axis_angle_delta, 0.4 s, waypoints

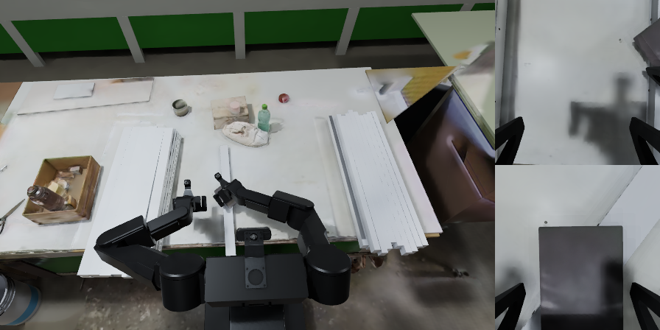R 479 115 41, 31 26 -92, 64 -77 0, 97. L 390 264 122, 38 2 -92, 5 -100 0, 97. Camera -156 16 1273, 55 -1 -84, -4 -100 -2

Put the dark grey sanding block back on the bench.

right position: 0.1 -0.3 4.2; rotation: 0.50 -0.81 0.30 1.7; gripper: 9.8
left position: 0.0 0.0 0.0; gripper: 9.7
